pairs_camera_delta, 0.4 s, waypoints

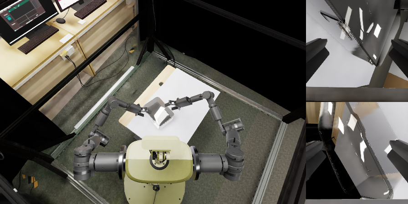R 128 45 1410, -76 28 58, 65 36 67, 78. L -44 101 1384, 74 35 57, 67 -31 -68, 78. Camera 1387, 1 -46 -89

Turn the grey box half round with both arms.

R: position x=+30 y=+56 z=-11 rotation rx=+0.0 ry=+1.0 rz=+1.9 | L: position x=-25 y=-48 z=+40 rotation rx=+0.3 ry=-0.2 rz=+0.0
